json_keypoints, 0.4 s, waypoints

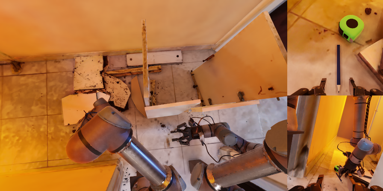R 277 1 280, -6 98 -21, 97 11 23, 45. L 361 430 52, -17 33 -93, 89 46 0, 45. Camera 406 214 1241, 14 -6 -99, -9 -99 5
{"right": {"points": [284.8, -115.7, 304.7, 245.5, -2.2, 272.5, 308.5, 5.1, 287.2]}, "left": {"points": [381.3, 390.5, 163.4, 390.0, 445.1, 52.1, 332.4, 415.1, 51.8]}}

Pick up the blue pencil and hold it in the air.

{"right": {"points": [285.1, -115.8, 299.4, 247.8, -2.1, 265.7, 310.8, 4.5, 281.6]}, "left": {"points": [381.7, 391.8, 155.7, 390.5, 446.7, 44.5, 332.6, 416.5, 44.1]}}
